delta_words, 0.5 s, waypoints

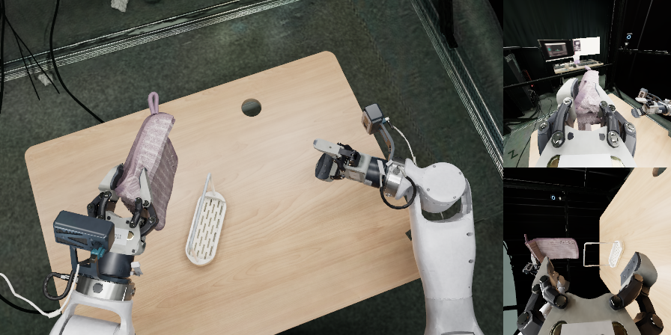R 119 963 378, -93 11 35, 13 99 5, 125. L -165 692 245, 20 -22 95, 98 1 -21, 26. Camera 1156, 0 94 34, 100 0 0

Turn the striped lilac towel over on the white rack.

R right 0 tipaway 0 open 1 L right 27 down 135 near 2 tipnear 3 tipleft 1 close 26
